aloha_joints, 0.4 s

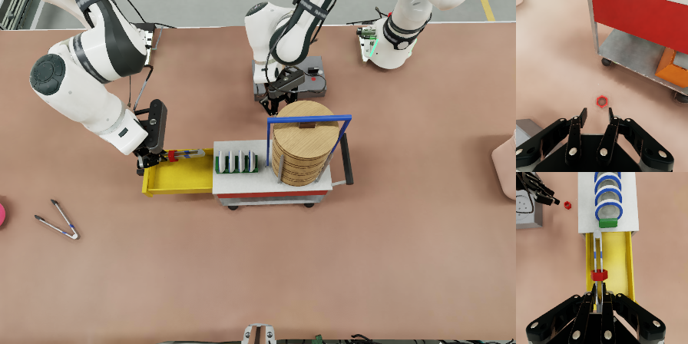R joints 12 6 12 -123 14 134 -76, 511 -255 216, -1 21 -98, 100 3 0, 16. L joints -73 22 7 -129 40 138 -131, 293 100 66, 39 25 -88, 53 -85 -1, 50. Camera 829 27 933, -35 -2 -94, 0 100 -2
[-1.271, 0.377, 0.129, -2.245, 0.705, 2.402, -2.281, 0.56, 0.209, 0.107, 0.211, -2.143, 0.249, 2.331, -1.328, 0.18]

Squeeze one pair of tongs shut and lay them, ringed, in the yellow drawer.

[-1.294, 0.383, 0.141, -2.230, 0.708, 2.395, -2.287, 0.56, 0.209, 0.099, 0.211, -2.151, 0.249, 2.331, -1.329, 0.00]
